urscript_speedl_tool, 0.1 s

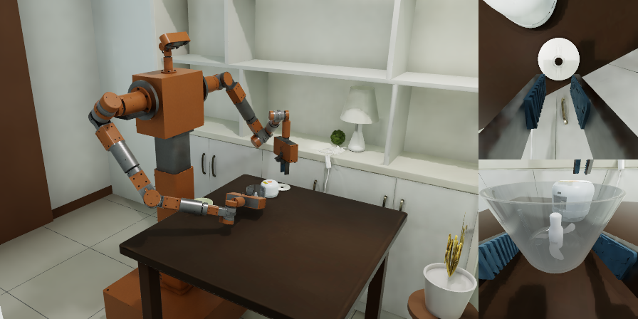R 70 864 1832, 35 34 87, 93 1 -38, 86. L 228 798 2024, 1 100 1, -44 -1 90, 28. Camera 890, 0 34 94, 100 0 0

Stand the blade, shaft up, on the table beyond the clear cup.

speedl(in_tool([0.000, 0.000, 0.000, 0.00, 0.00, 0.00]), a=5) # right
rq_move(46) # right
speedl(in_tool([0.221, -0.130, -0.041, 0.04, -0.03, -0.03]), a=5) # left
rq_move(173) # left
